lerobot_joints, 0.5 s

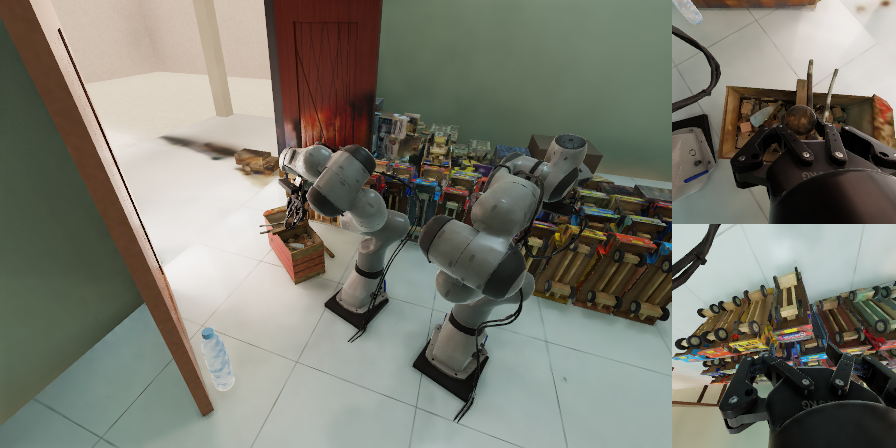R joints -5 -64 -7 -160 -2 126 -7, 350 -263 420, 50 -1 -86, 2 100 0, 88. L joints 23 -46 59 -154 69 103 57, -63 592 219, -44 12 -89, 27 96 0, 53. Camera -813 -302 980, 63 53 -56, 65 -76 0
{"right_j1.pos": -4.8, "right_j2.pos": -64.2, "right_j3.pos": -6.6, "right_j4.pos": -159.7, "right_j5.pos": -2.3, "right_j6.pos": 125.5, "right_j7.pos": -6.6, "right_grip.pos": 100, "left_j1.pos": 23.4, "left_j2.pos": -46.2, "left_j3.pos": 58.8, "left_j4.pos": -153.5, "left_j5.pos": 68.9, "left_j6.pos": 103.0, "left_j7.pos": 56.6, "left_grip.pos": 60}

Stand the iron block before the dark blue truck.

{"right_j1.pos": -4.8, "right_j2.pos": -64.2, "right_j3.pos": -6.6, "right_j4.pos": -159.7, "right_j5.pos": -2.3, "right_j6.pos": 125.5, "right_j7.pos": -6.6, "right_grip.pos": 100, "left_j1.pos": 23.5, "left_j2.pos": -46.5, "left_j3.pos": 50.7, "left_j4.pos": -150.7, "left_j5.pos": 59.4, "left_j6.pos": 95.5, "left_j7.pos": 51.0, "left_grip.pos": 15}
